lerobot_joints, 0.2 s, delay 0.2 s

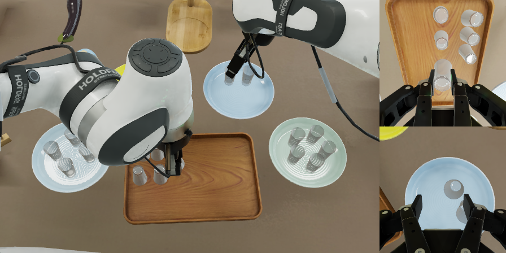R joints 31 23 -9 -101 23 126 -52, 581 -90 94, -7 28 -96, 89 -42 -19, 62. L joints -17 -12 -37 -138 -9 134 -140, 315 36 117, 4 -7 -100, 99 10 4, 27. Camera -16 3 850, 49 1 -87, 6 -100 2
{"right_j1.pos": 30.9, "right_j2.pos": 22.5, "right_j3.pos": -8.6, "right_j4.pos": -101.4, "right_j5.pos": 22.7, "right_j6.pos": 125.7, "right_j7.pos": -52.1, "right_grip.pos": 70, "left_j1.pos": -17.1, "left_j2.pos": -11.6, "left_j3.pos": -36.6, "left_j4.pos": -138.2, "left_j5.pos": -9.3, "left_j6.pos": 133.7, "left_j7.pos": -139.6, "left_grip.pos": 31}

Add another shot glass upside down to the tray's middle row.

{"right_j1.pos": 32.9, "right_j2.pos": 23.0, "right_j3.pos": -9.6, "right_j4.pos": -101.9, "right_j5.pos": 18.5, "right_j6.pos": 128.8, "right_j7.pos": -50.4, "right_grip.pos": 70, "left_j1.pos": -16.2, "left_j2.pos": -5.7, "left_j3.pos": -38.5, "left_j4.pos": -132.6, "left_j5.pos": -3.4, "left_j6.pos": 128.7, "left_j7.pos": -144.7, "left_grip.pos": 0}
